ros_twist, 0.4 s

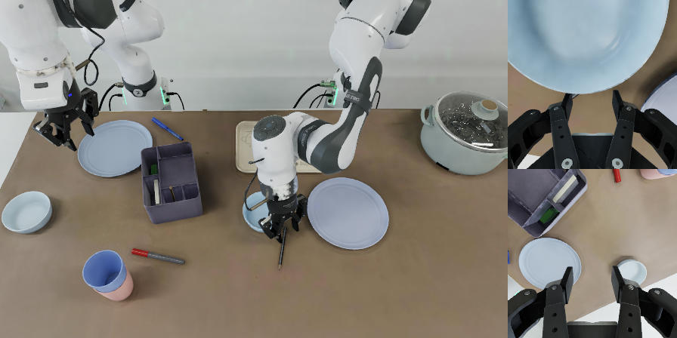R 529 -385 292, 1 -6 -100, 84 -53 4, 48. L 640 85 30, 24 18 -95, -55 83 2, 54. Camera 1041 -33 886, -58 3 -81, 3 100 2

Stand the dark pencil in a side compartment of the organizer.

right_twist: {linear: {x: 0.000, y: 0.000, z: 0.000}, angular: {x: 0.00, y: 0.00, z: 0.00}}
right_gripper: {position: 0.049}
left_twist: {linear: {x: -0.002, y: 0.000, z: -0.023}, angular: {x: -0.01, y: 0.00, z: -0.01}}
left_gripper: {position: 0.054}
